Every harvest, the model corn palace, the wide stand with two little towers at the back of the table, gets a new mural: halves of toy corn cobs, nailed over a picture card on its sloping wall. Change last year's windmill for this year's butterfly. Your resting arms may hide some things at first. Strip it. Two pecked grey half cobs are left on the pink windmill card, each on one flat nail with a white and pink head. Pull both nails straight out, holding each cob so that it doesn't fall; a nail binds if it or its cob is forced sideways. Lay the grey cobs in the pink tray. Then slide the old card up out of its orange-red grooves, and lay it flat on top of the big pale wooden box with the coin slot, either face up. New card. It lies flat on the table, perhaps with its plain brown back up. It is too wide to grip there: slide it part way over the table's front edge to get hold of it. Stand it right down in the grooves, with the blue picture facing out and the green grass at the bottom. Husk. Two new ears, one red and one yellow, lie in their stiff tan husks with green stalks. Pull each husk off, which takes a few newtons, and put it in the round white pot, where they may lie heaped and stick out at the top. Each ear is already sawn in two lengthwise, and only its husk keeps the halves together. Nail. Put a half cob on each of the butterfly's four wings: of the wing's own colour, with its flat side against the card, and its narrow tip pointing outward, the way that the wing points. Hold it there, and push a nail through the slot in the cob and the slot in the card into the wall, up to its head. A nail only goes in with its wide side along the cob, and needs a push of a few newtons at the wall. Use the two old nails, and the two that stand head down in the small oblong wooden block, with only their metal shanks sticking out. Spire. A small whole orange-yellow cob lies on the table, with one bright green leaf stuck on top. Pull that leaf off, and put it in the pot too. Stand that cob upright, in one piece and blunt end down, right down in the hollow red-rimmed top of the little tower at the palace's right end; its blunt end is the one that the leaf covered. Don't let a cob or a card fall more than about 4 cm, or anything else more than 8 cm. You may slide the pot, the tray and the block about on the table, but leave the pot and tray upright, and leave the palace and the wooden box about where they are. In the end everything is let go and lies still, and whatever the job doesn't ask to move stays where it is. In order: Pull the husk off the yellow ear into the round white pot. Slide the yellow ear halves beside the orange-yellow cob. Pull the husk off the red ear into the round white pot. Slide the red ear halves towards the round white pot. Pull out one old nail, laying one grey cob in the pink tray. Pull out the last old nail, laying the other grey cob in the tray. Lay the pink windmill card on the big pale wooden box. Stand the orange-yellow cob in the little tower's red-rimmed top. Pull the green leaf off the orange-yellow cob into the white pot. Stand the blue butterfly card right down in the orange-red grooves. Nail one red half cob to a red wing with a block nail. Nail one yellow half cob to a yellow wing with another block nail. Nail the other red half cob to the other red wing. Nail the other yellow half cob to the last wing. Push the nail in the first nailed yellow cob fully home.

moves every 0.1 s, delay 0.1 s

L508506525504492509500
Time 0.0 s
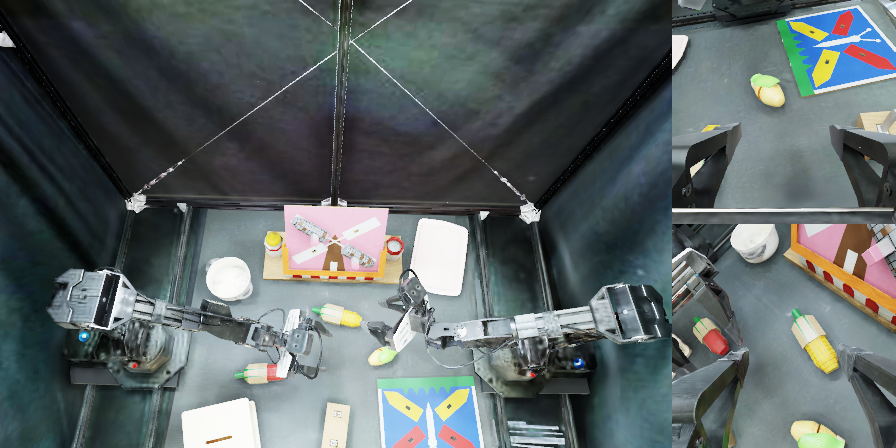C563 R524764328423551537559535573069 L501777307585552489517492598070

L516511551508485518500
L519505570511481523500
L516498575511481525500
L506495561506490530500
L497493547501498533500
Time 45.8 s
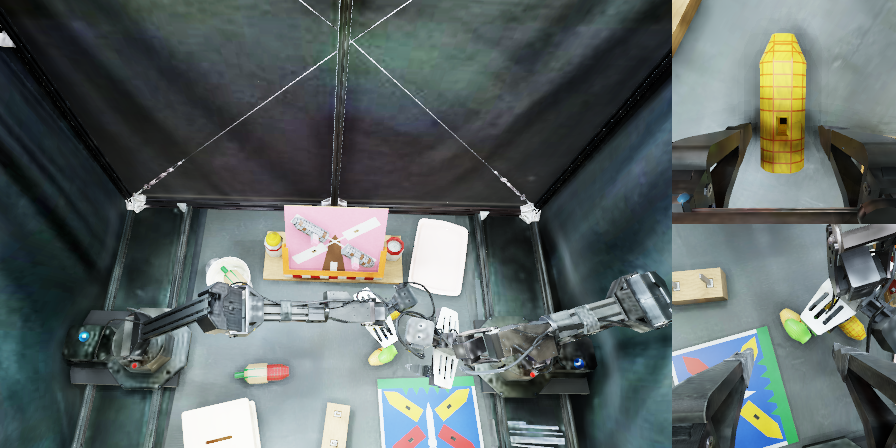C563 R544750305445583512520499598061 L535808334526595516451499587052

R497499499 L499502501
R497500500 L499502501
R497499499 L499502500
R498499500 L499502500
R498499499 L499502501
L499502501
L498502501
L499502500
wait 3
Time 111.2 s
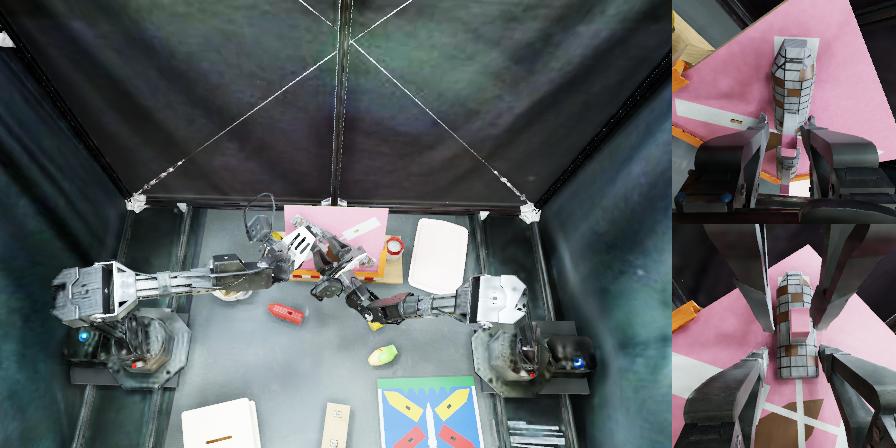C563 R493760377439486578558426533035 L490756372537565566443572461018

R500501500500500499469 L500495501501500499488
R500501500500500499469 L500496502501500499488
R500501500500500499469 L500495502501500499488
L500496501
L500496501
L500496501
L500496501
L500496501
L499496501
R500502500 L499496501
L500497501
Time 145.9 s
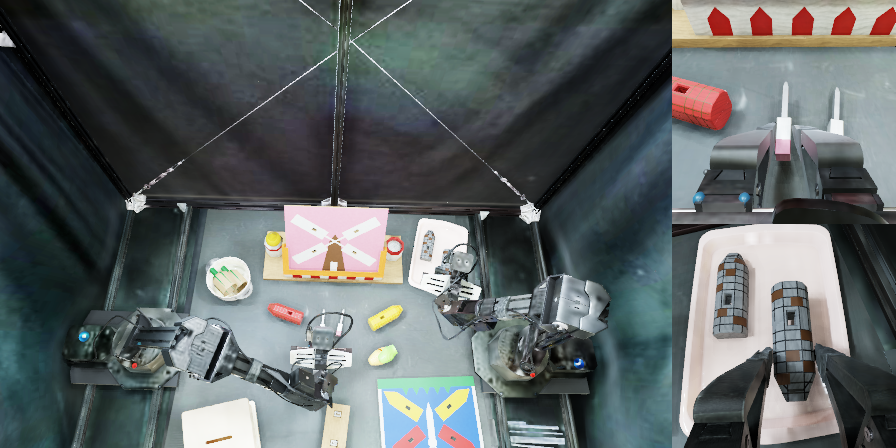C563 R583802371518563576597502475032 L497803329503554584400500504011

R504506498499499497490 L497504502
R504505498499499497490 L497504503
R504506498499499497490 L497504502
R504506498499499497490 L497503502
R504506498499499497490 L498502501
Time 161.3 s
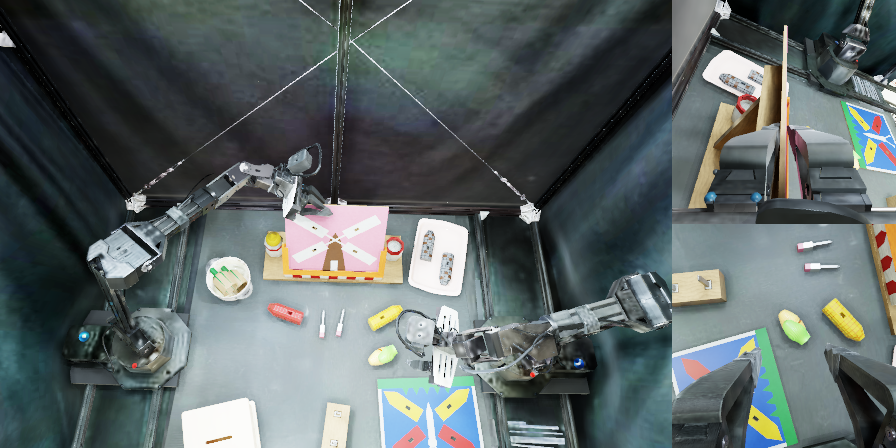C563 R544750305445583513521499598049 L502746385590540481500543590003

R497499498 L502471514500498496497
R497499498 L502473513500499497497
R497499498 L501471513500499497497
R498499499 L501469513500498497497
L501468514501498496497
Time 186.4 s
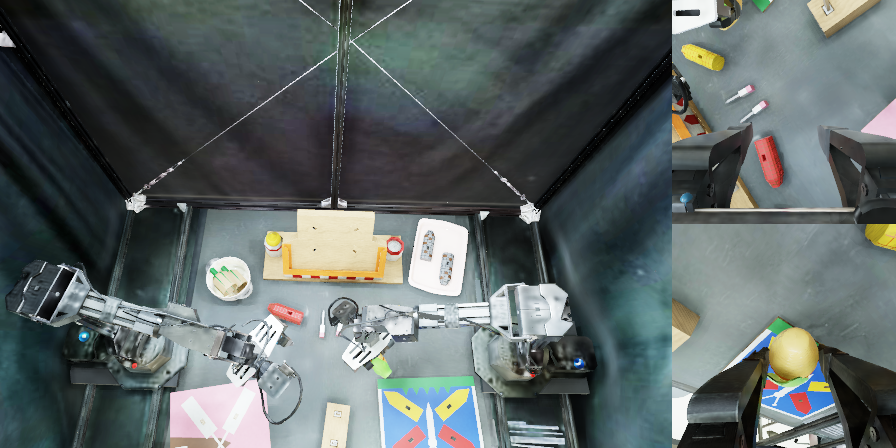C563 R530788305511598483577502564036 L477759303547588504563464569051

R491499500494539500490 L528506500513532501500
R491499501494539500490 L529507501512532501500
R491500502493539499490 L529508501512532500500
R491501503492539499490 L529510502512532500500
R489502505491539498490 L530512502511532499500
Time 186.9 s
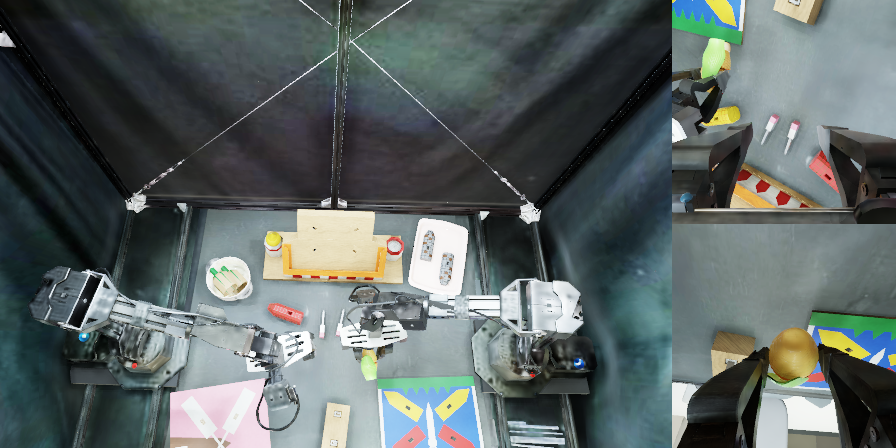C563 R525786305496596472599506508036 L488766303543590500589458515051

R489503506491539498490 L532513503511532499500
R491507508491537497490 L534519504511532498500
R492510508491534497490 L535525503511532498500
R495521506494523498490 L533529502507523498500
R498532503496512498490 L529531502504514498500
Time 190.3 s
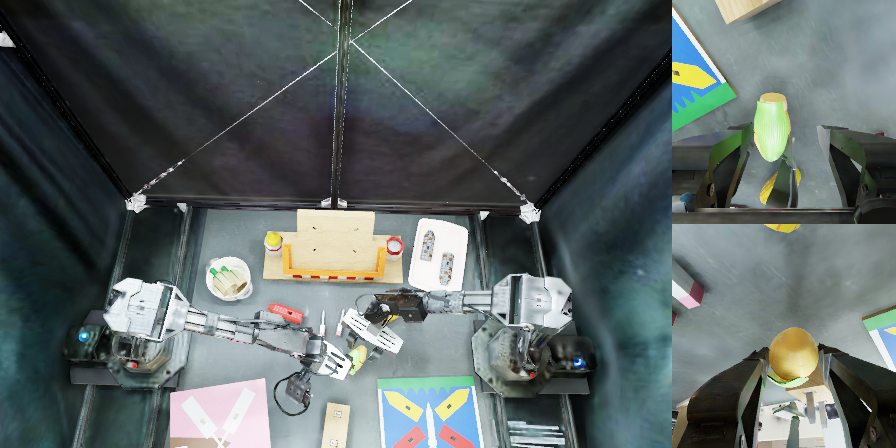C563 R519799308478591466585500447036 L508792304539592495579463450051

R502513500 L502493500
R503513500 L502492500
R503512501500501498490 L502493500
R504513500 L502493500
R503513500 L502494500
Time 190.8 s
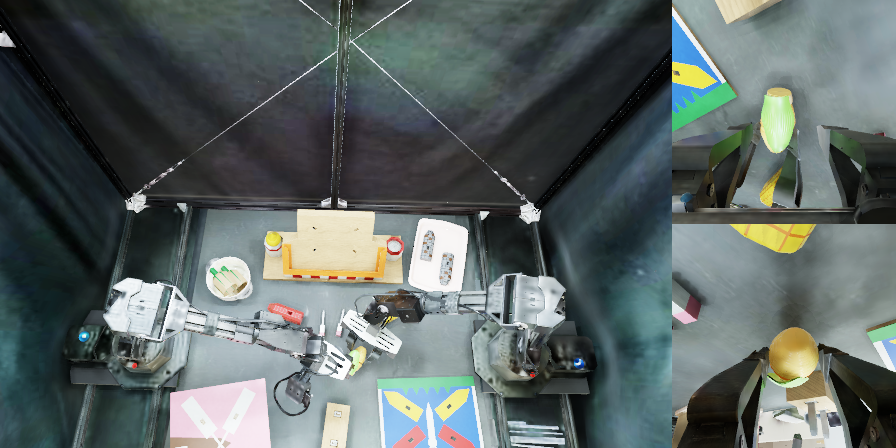C563 R519803309479592466585500447036 L508792304539592495579463450051

R503510500 L501494501
R502506500 L501496501
R503505500 L501497501
R503505500
R503504500
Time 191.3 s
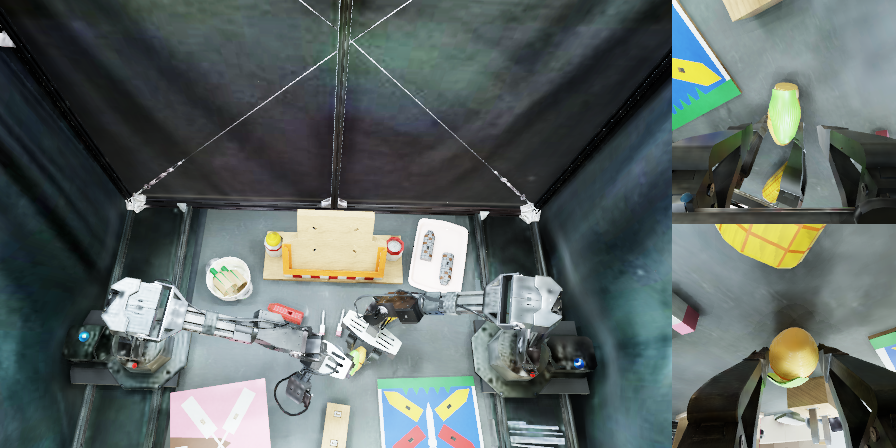C563 R519805309479592466584500446036 L509790304541591495578462451051

R503504500
R503505500
R503505500
R503505500
R502504501
R503505500
R502502500
R502502499
R502502500
R502502500
R502502500
R501502500
R502502499
R501502500
R502502499
R502503500
R501502500
R501502500
R502502499
R502503499
R502502500
hold
R501502500 L502509500
L504517501500499501500
R501502500 L506522500
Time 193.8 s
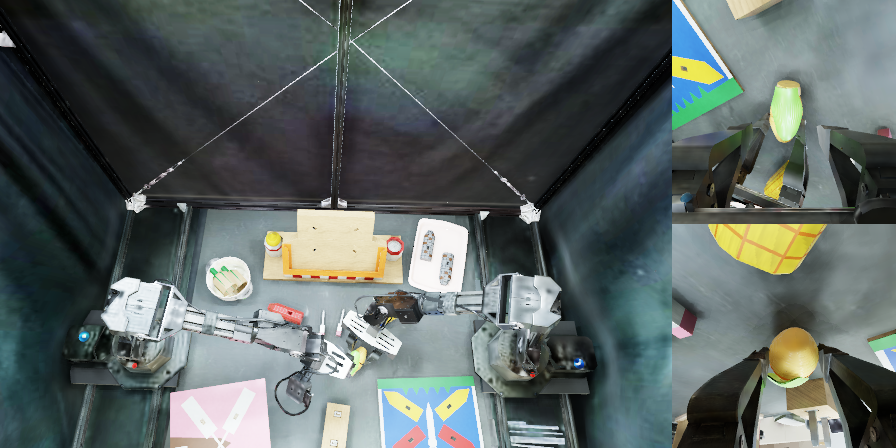C563 R519806309479592466584499446036 L510790304541591495578462451051

R502503500 L506524500
R501502500 L507523500
R501502500 L507524501500499502500
R502502500 L504517501
R501502500 L504516501
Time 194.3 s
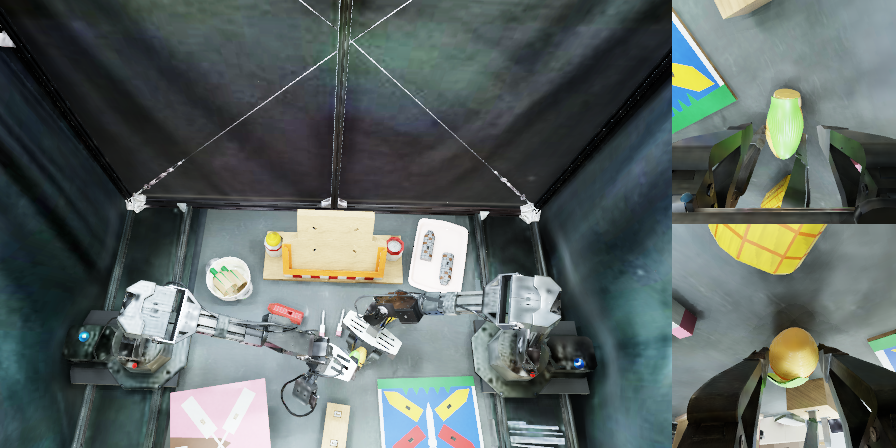C563 R519806309479592466584499446036 L512798303541591495579462451051

R502502500 L504516500
L504517501
R502502500 L502512501
L501512500
R501502500 L502512500
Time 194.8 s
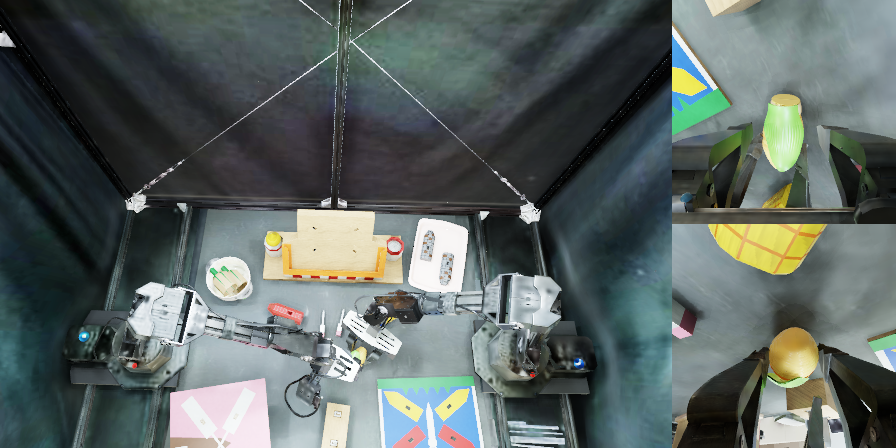C563 R519806309479592466584499446036 L514801304540591495579463451051

R501502500 L503513500
L502514500500499502500
L502512500
L500510501
R501502500 L499507501
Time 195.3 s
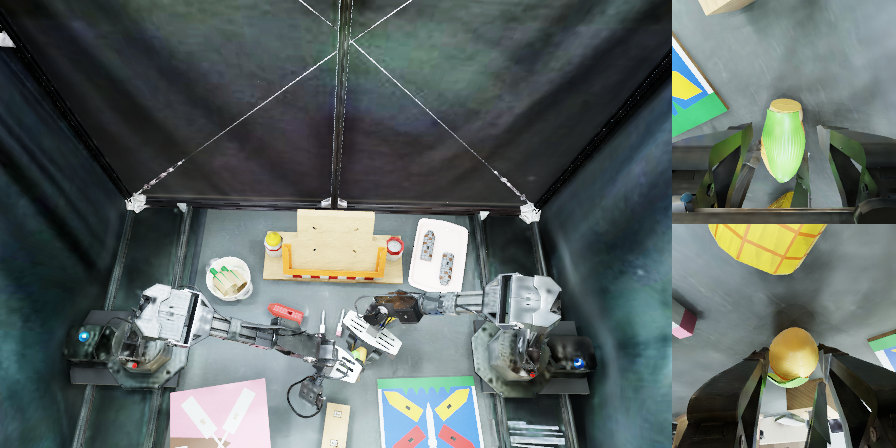C563 R519806309479592466584499446036 L515804303540592495579463451051

L499506501
L500506501
L499506501
L499505501
L500503501
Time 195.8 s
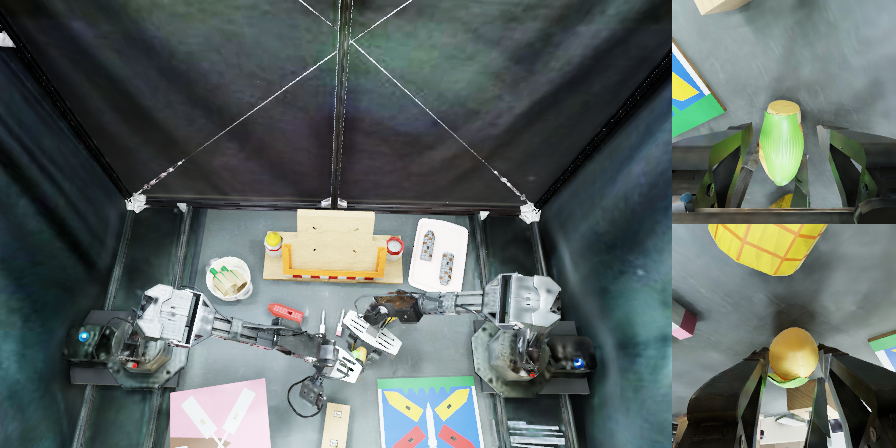C563 R519806309479592466584499446036 L515805303539592495579463451051

L500503500
L500503500
L499504500
L499504500
L499503500
L499504500
L499504500
L499504500
L499504500
L499504501
L498505500
L499504500
L499504500500499501495
L498506500500499501495
L500503500500500500494
L499503499501500500494
L499504500501500501494
L498503499500500501494
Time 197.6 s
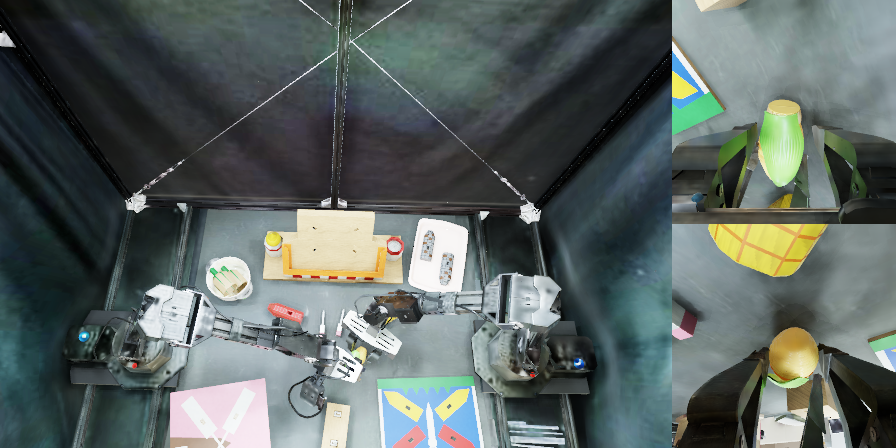C563 R519806309479592466584499446036 L515806304540592496580463452042

L498503499500500501494
L499502499500501500494
L498504499500501501494
L497503499500500501494
L497504500500500501494
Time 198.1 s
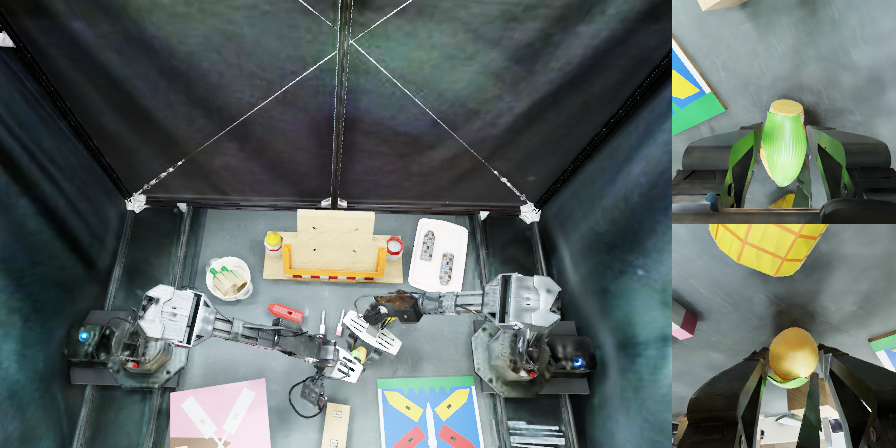C563 R519806309479592466584499446036 L516806304540591495579463452034

L497504500500500501495
L497503500500500501495
L497503500500500501507
L497503500
L497503500
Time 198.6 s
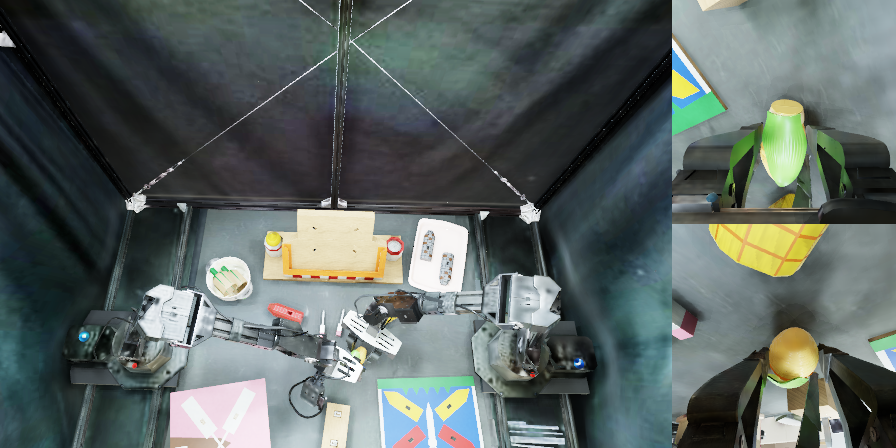C563 R519806309479592466584499446036 L516806304540591495579463452033

L496504500
L497503500
L498500500
L498497500500500500500
L500494500
L500493500
L500491500
L500489501
L499487501
L498484500
L498481500
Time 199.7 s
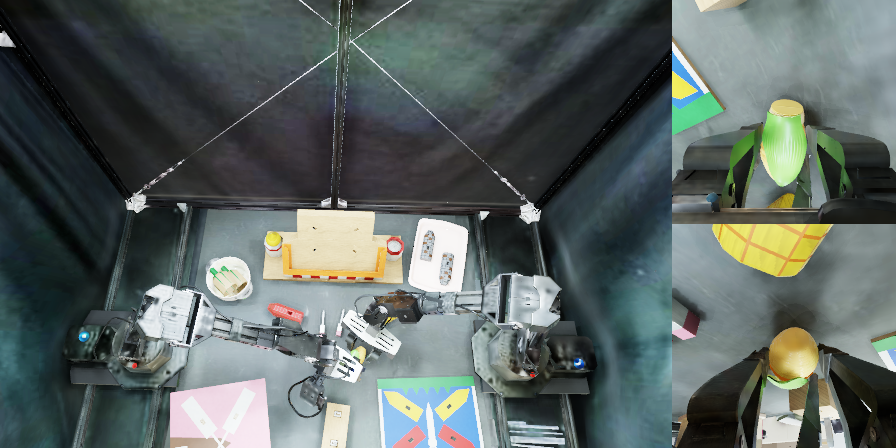C563 R519806309478592466584500445036 L515805304539592496580464452033

L498477500
L498477501
L498478502
L498486502
L499492501
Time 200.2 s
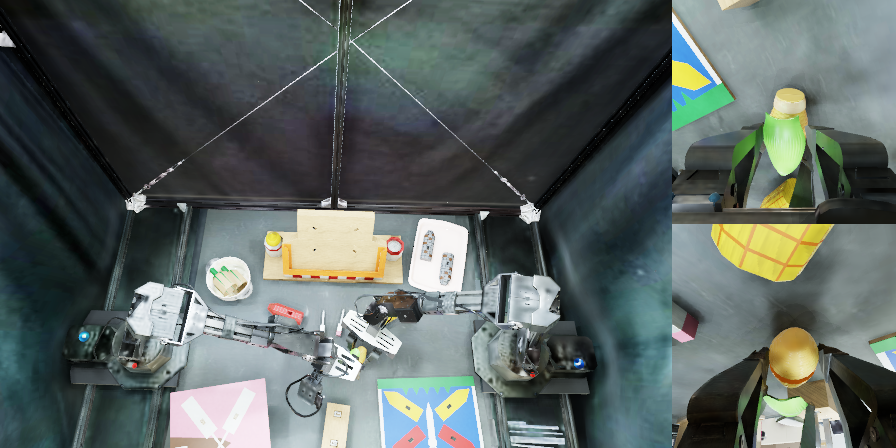C563 R519806309479592466584499446036 L514799304540592495580463452032

L499494501500501500507
L499495501
L500494500
L501495500
L502494500
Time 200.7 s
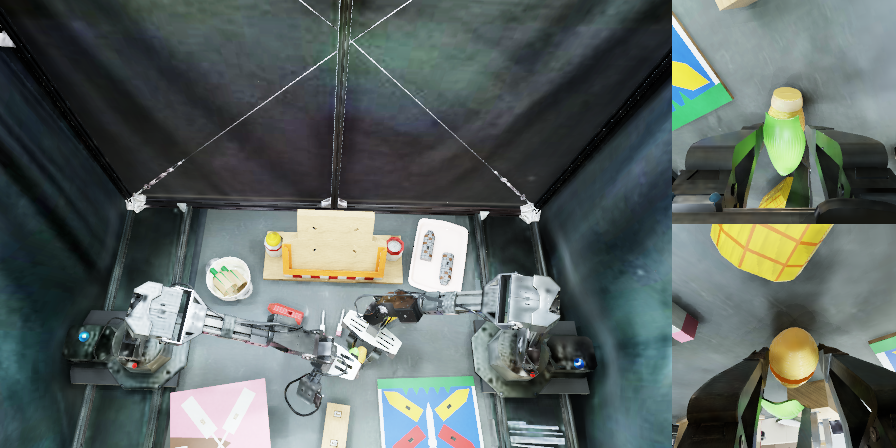C563 R519806309479592466584499446036 L514799304539592495580464452031

L502494500
L501494500
L502494500
L501494500
L501494500
L501494500
L501495500
L502495500
L486482512499492501500
L471468523499484503500
L454475536498476506500
L445490549498470509500
L443500552498467509500
L442503546498467509500
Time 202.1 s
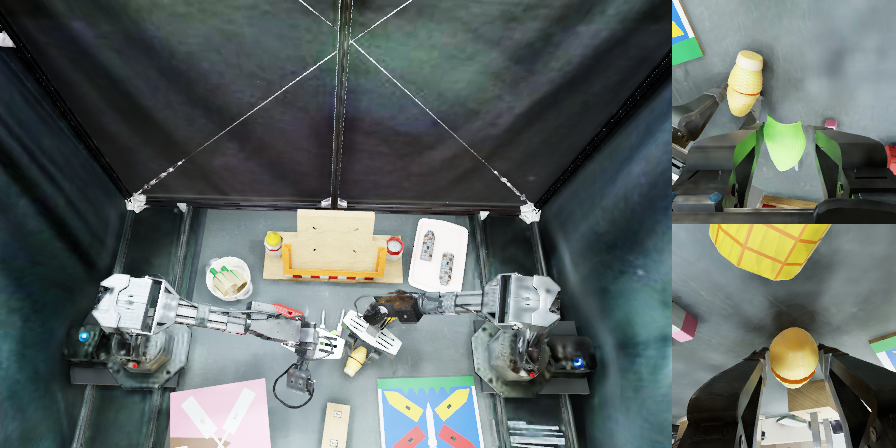C563 R519806309479592466584499446036 L499790315533594503593468481031

R500485501 L441504541497468509500
R500471501 L441505540497468509500
R500459506501500502490 L441504541497468508500
R500453512501499504490 L440505540497469508500
R508452529502489510490 L441505540497471508500
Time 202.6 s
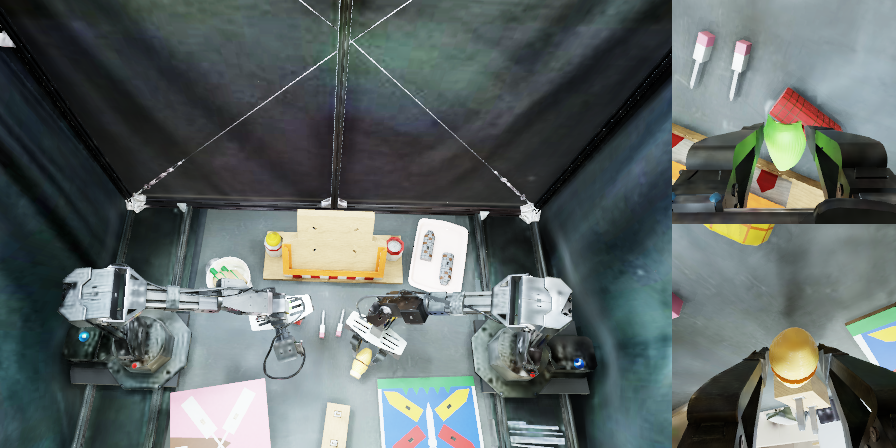C563 R523799307483592465586496449036 L475790334519598511593479531031

R517453545502481514490 L441505539497473507500
R519459555503476519490 L442505539497476506500
R519465552504474521490 L441504538497479505500
R517471545505473523490 L445504534498485504500
R515474541506474524490 L449503531498490503500
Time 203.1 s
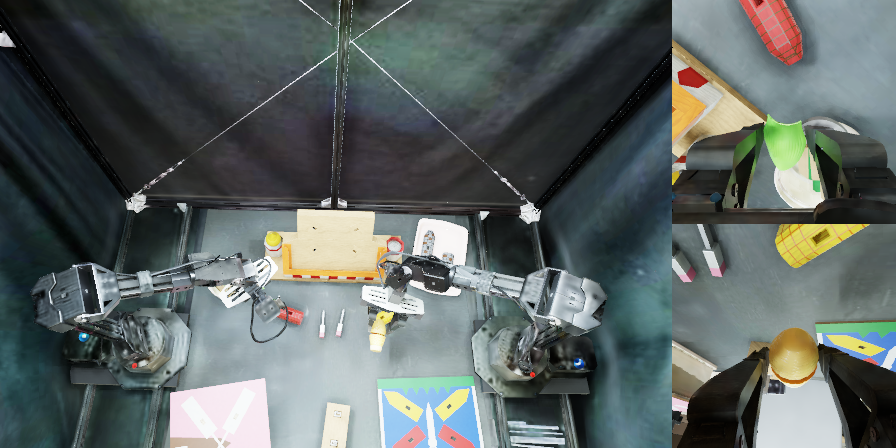C563 R532783323476589460597520487036 L451790352508599513575486564031

R513477539507475526490 L461507522498494503500
R512478540508476526490 L471510515498497502500
R511479539510477527490 L484510505
R509479539512478528490 L493507499
R507479540514480528490 L496506497
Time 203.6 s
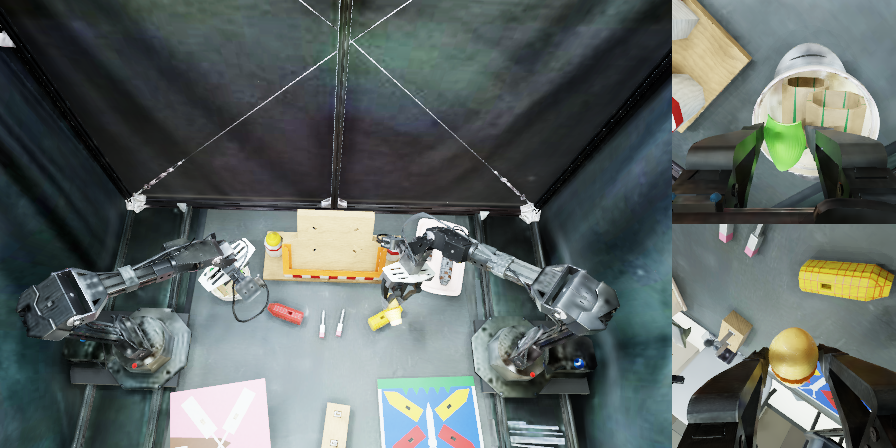C563 R539776337462581456577554534036 L439791361507599512570487570031

R507479539515480528490 L496506497
R506479540517481528490 L496506497
R505479542518482529490 L496506497
R504480544520483529490 L496506497
R504482544521484528490 L496506496
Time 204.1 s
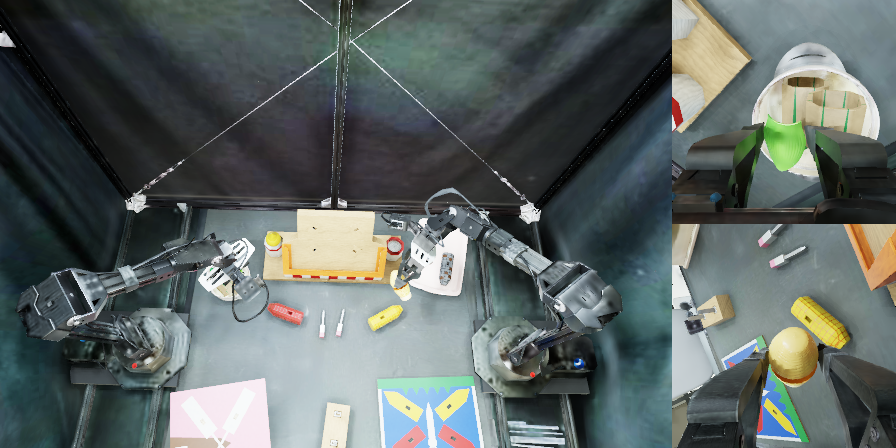C563 R543771349447573457536565567036 L439791361507599512570486570031

R505484545523486527490 L496506497
R505484545524487526490 L496506497
R505486548526488526490 L496506497
R504487549527488525490 L496506497
R503493550527490523490 L496506497
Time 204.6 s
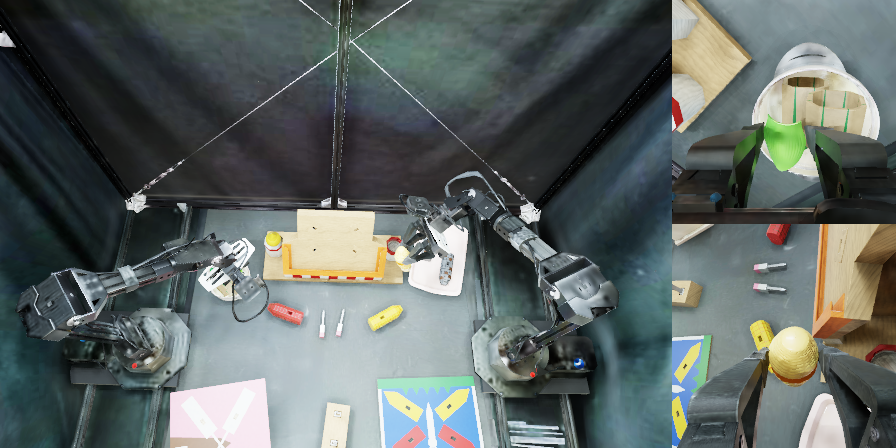C563 R546767366429561464485536592036 L439791361507599512570486570031

R501497550527491522490 L496506497
R499508540519495515490 L496506497
R497517531511499509490 L496506497
R498522521505501505490 L496506497
R500523515503503503490 L496506497
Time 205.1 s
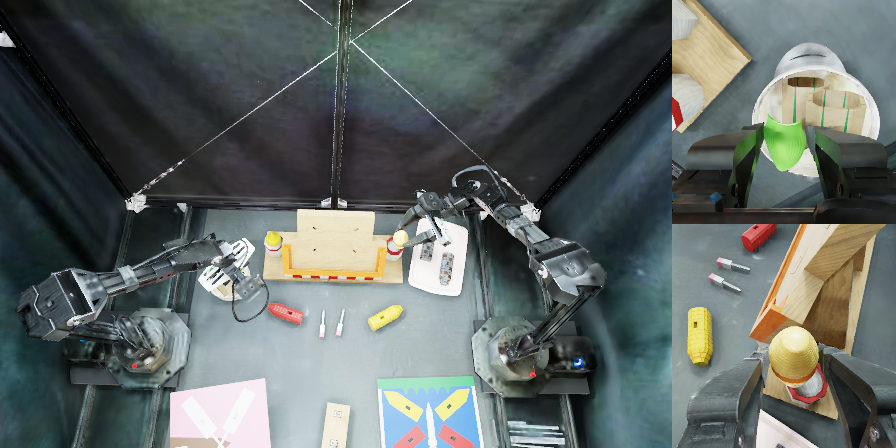C563 R545772380421553470466502594036 L439791361507599512570486570031

R501513511501503502490 L496506497
R502504509499504501490 L496506497
R502498508499503501490 L497506497
R502497508500503501490 L496506497
R502497508500503501490 L497505497
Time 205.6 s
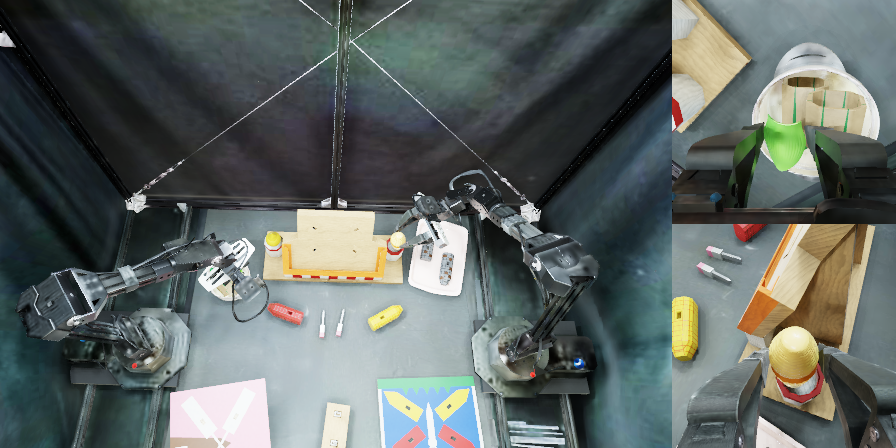C563 R545778381420553471466500594036 L439791361507599512570486570031

R502497508500503501490 L496506497
R502496507500503501490 L496506497
R503497508500503501490 L496506497
R502497507500503501490 L496506497
R503497507499503501490 L496506497
R503497507499503501490 L497506497
R502496507500503501490 L496505497
R503496508500503501490 L497505497
R502496507500503501490 L496505497499500502514
R502496507500503501490 L497505497499500502513
R502496508500503501490 L497505497499500502508
R502496508500503501490 L497505497
R502496507 L497505497
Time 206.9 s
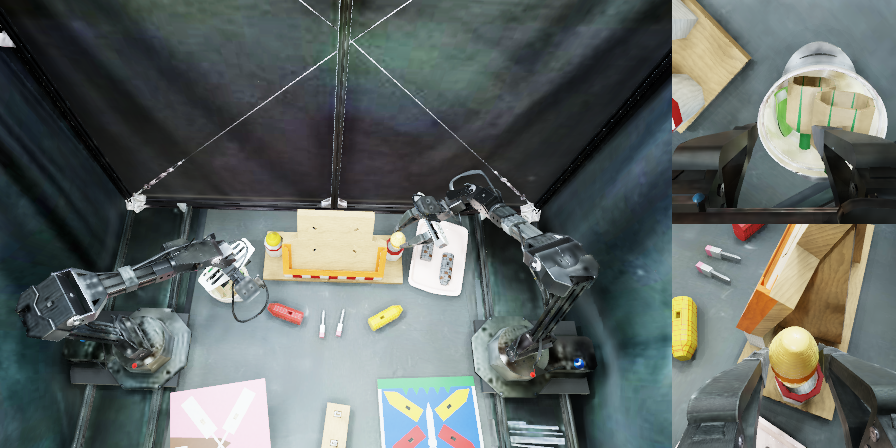C563 R545778381420553471466500594036 L439791361507599513571486570042

R502496507 L497505497
R502496508500503501490 L497505496
R502495507500503502490 L497505497
R502496507 L497505497
R502496507500503501490 L497505497
R503496508500503501490 L497505497
R503496508 L497505496
R502496507 L497505497
R502496507 L497505497
R503496508 L496505497
R502502510497504504490 L497505496
R502505511495504507490 L497505496
R503505512496504507490 L497505497
R504505513497505505490 L497505497
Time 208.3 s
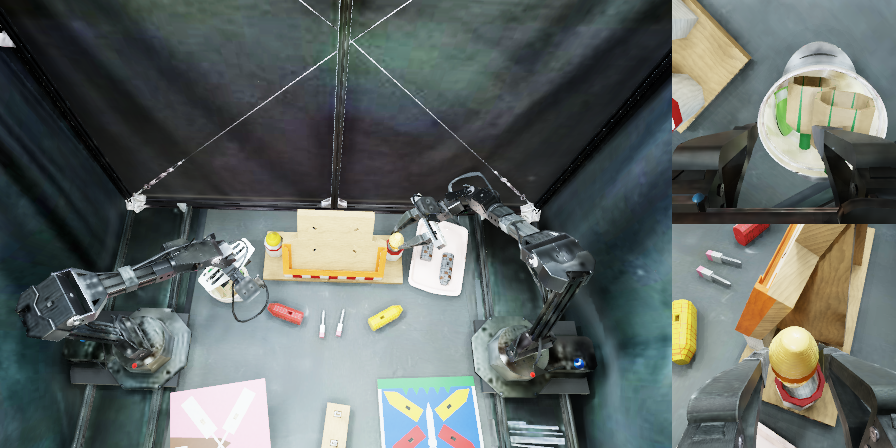C563 R544780382418549470466502594036 L439791361507599513570486570042

R503504512498504504490 L497505497
R503504511498504504490 L497505497
R503505509498504503490 L497505497
R503505509498504502490 L497505497
R504505509499504502490 L497505497
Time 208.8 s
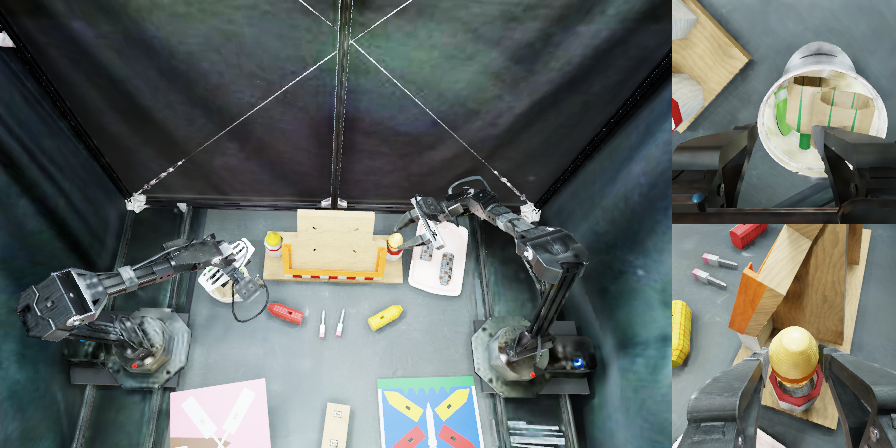C563 R544783383416545470467503594036 L439791361507599513570486570042

R504502509500503502490 L497505496
R504500509500503501490 L497505497
R504498509500504501490 L497505497
R504497509500504501490 L497505497
R504497509500504501490 L497505497
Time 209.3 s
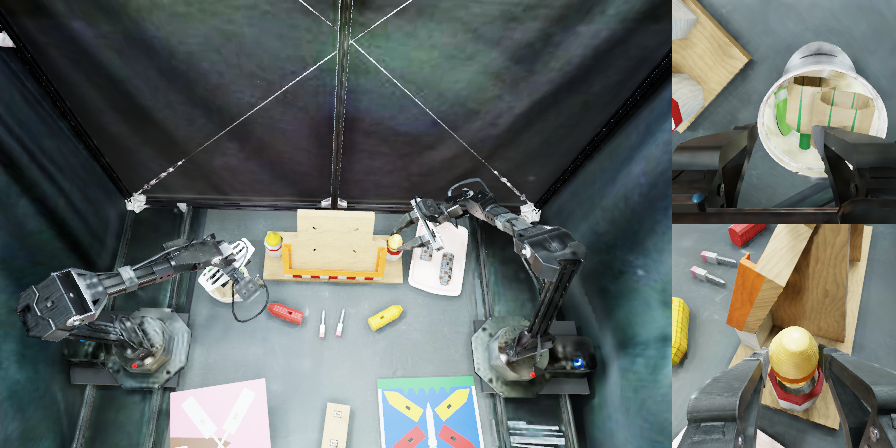C563 R544785383416545470467503594036 L439791361507599513570486570042

R504496510500503501490 L497505497
R504497509500503501490 L497505497
R504497509500503501490 L497505497
R504496510500503501490 L497505496
R504496509500503501490 L497505497
R504497509500503501490 L497505497
R504497510500503501490 L497505496
R504497510500503501490 L497505497
R504496510500503501490 L497505496
R504496510500503501490 L497505497
R504496510500503501490 L497505497
R505499511501503501490 L497505497
R505502512501503501490 L497505497
R504501510 L497505496
R503502509 L497505496
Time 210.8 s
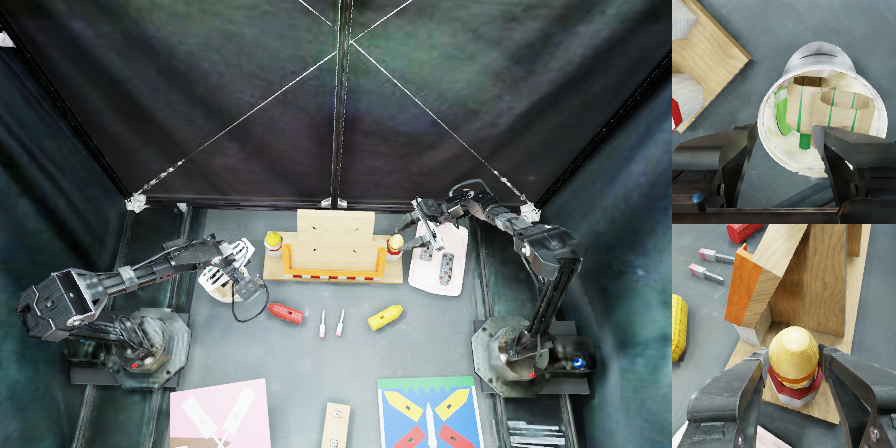C563 R545786383416545470468504595036 L439791361507599513570486570042

R503503509 L497505497
R503504508501502500490 L497505497
R503505507 L497505497
R502503506 L497505497
R502502506 L497505497
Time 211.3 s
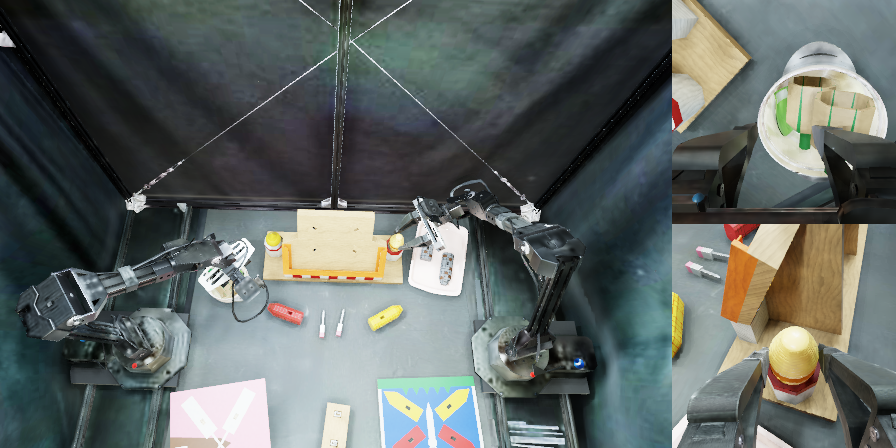C563 R545787384415544471469503595036 L439791361507599513570486570042

R501501505 L497505497
R501502506 L497505496
R501501506 L497505496
R501502505 L497505497
R501502505 L497505497
R501502505 L497505496
R501501505 L497505496
R501501505 L497505497
R502502504 L497505497
R501501505 L497505497
R502501505 L497505496
R501501505 L497505496
R502501504 L497505498
R502501504 L497504497
R502501504 L497505497
R502501504 L498504497
R502501504 L498504497
R502501504 L498505497
R501501503 L497504498
R501501503 L497504497
R501501502 L497504497
R501501502 L497505497
R501500502 L497505497
L497504497
R501501501 L498504498
R501501501 L498504498
R501501501 L498504497
R501501501 L497504498
R501501501 L498504498
R501501501500501500520 L498504497
R501501502500501500520 L498504497
R501501502500501500517 L498504497
R500497500 L498504498
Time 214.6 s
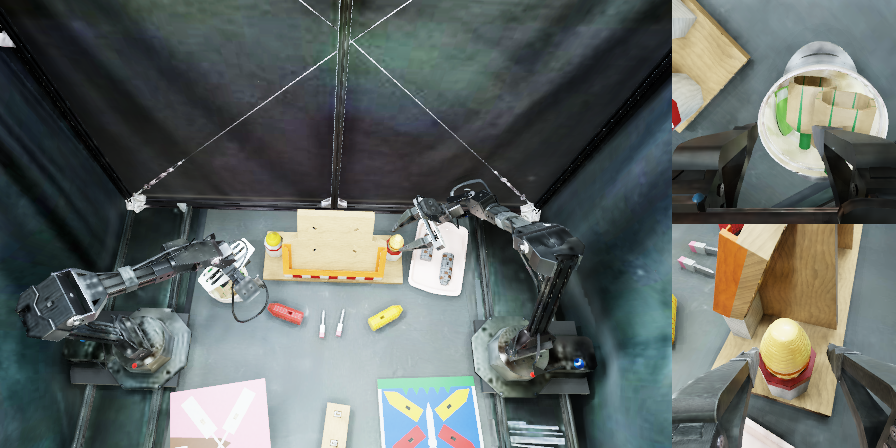C563 R546789386415545472470502595053 L439791361507599513570486570043

R499496499 L498504498
R499496499 L498504498
R499496499 L497504498
R499496499 L498504497
R499496498 L498504498
R499496499 L498504497
R500496500 L498504497
R499496499 L498504498
R499497499 L498504498
R499497500 L498504498
R499497499 L498504497
R500497500 L498504497
R500497499 L498504498
R500497499 L497504497
R500497500 L498504498
R499497499 L497504497
R511488501 L498490498
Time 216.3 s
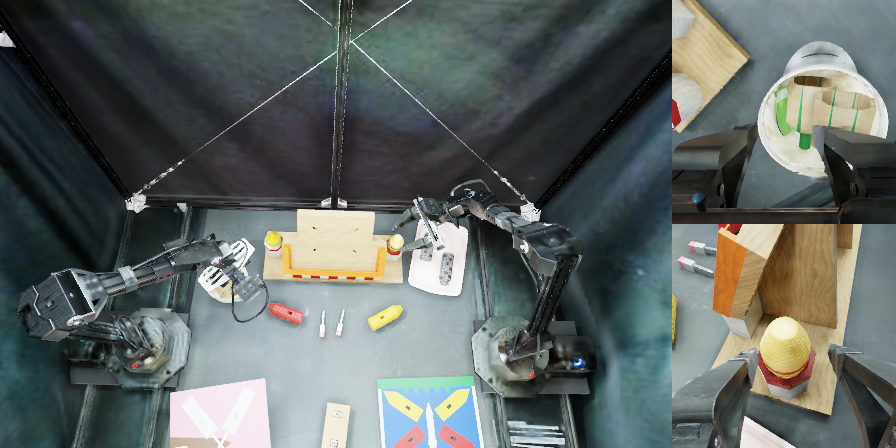C563 R546789386415545472470503595054 L439791361507599513570486570043

R523480502 L499476499
R530470504 L502464501
R530465505500499500500 L505459503
R515461482500490496500 L510453498502498496500
R500457462501482493500 L514450494503495495500
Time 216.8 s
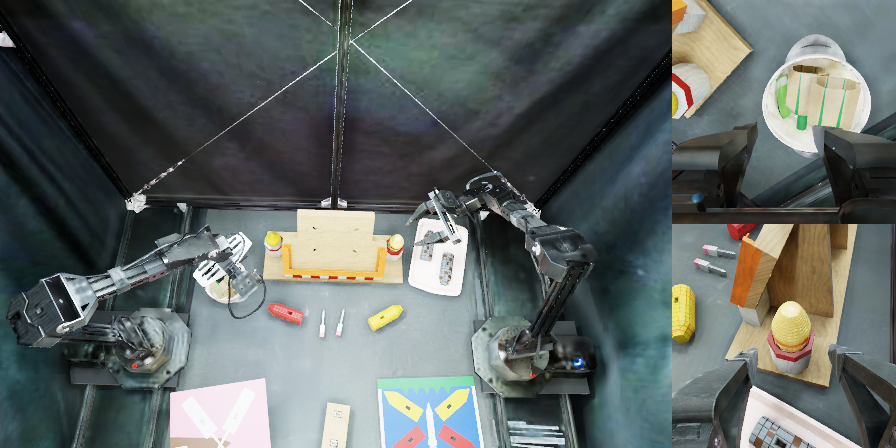C563 R555782387415545472470504595054 L437782361504599511570489570043

R488462440503475488500 L526453478504486490500
R484471428504473485500 L536458464505479486500
R487481422507472483500 L540468452503477483500
R493489421508472482500 L540474447501477480500
R502496420510473480500 L536478443498477478500
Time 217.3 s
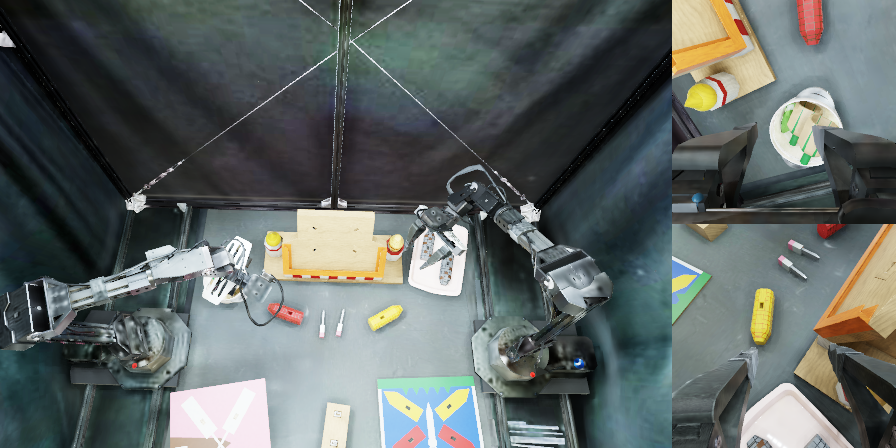C563 R552768360442562448440510579054 L449763347518597519541475588043

R509501420512473480500 L533479439495477476500
R517506423517472481500 L527480436490479476500
R524510426521471482500 L522481433486480477500
R529515435525470486500 L513481432482481479500
R533520442527469489500 L508478431479482480500
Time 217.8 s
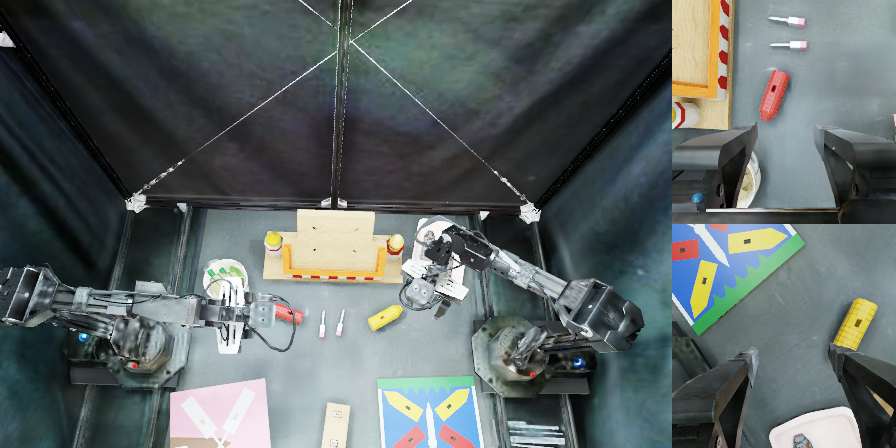C563 R558769327487586451416517552054 L461754319544588517495484599043

R532526455529469495500 L504486456487490487500
R530530463529468500500 L502495481496498495500
R524539471526468506500 L502500498
R519547476522467509500 L502501501
R512549485514476507500 L502501501
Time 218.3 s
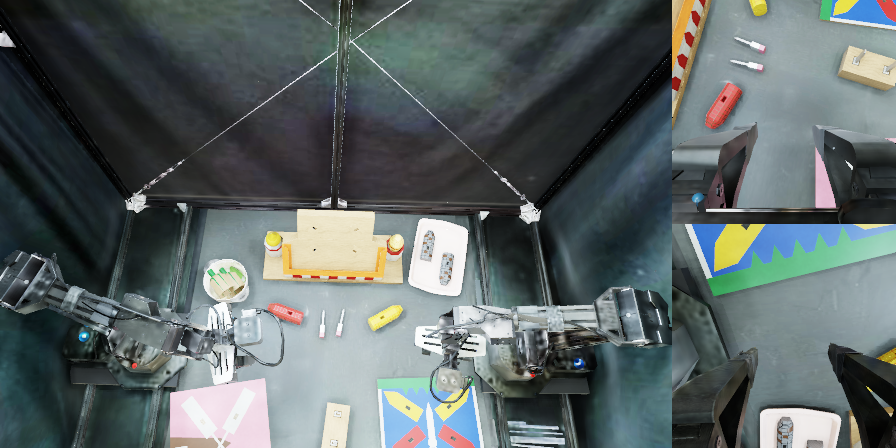C563 R570782308503599490401505513054 L462749305555583509482501598043

R508547491507485504500 L502502501
R505543498503494502500 L502502501
R503540500 L502502501
R502526499 L502501500
R502513500 L502502501
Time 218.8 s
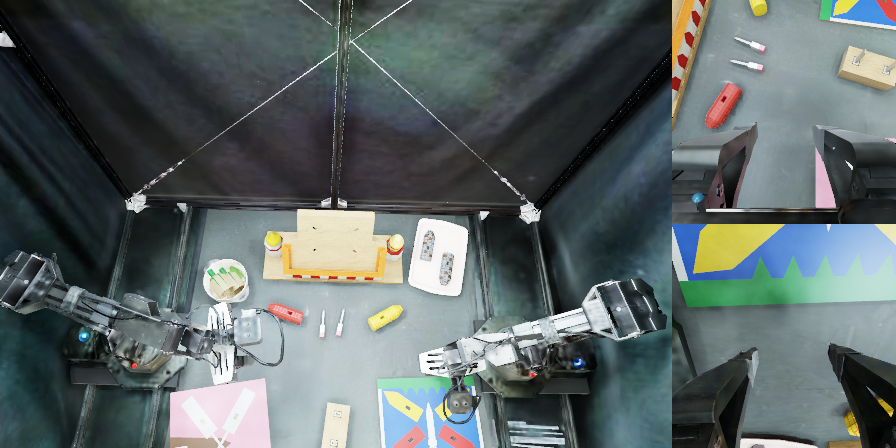C563 R571798305497600499400497496054 L462749305555583509482501598043

R504506500 L502502501
R504504500 L502502501
R503504500 L502502500
R503504499 L502502500
R504503499 L502502500
R504503500 L502502500
R504503500 L502501501
R504503500 L502502501
R504503500 L502501500
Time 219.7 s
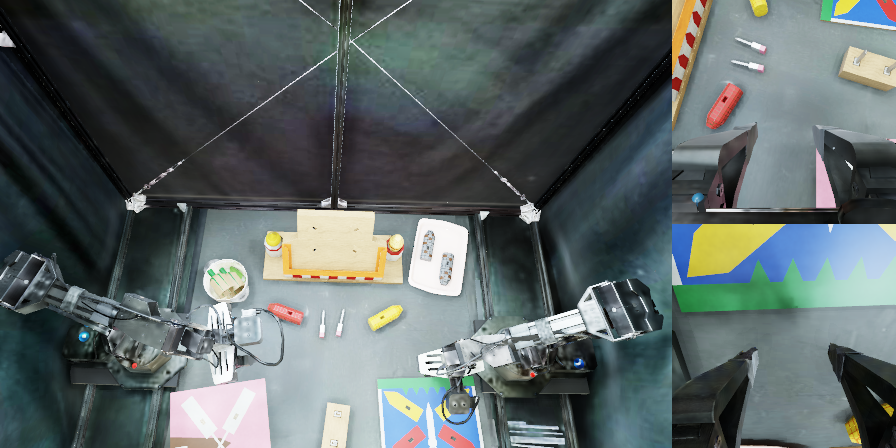C563 R571801305497600499400497496054 L462749305555583510482501598043

R504503500 L501502500
R504503500 L502501500
R503503500 L502501500
R503508500 L502501500
R503513500 L502502500
R503515499 L502502500
R503514499 L502502500
R504513499 L502502500
R503509500 L501502500
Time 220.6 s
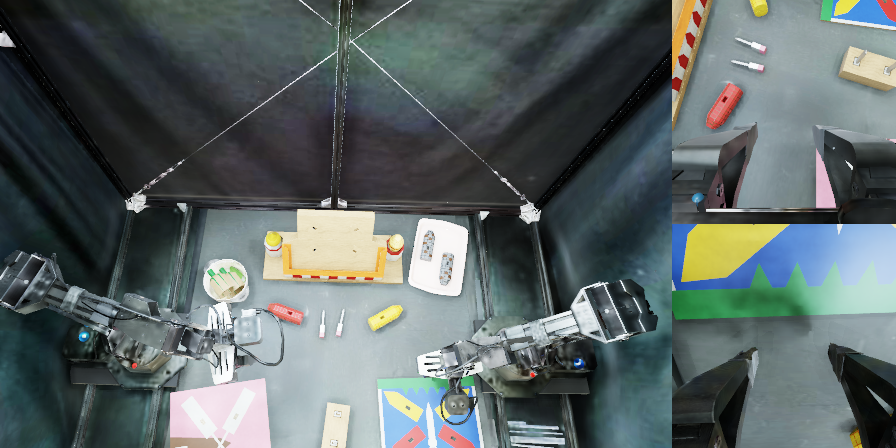C563 R572805305497600499400497495054 L462749305555583510482501598043

R503508500
R504509500
R504511500
R503510500500499498500
R503507500
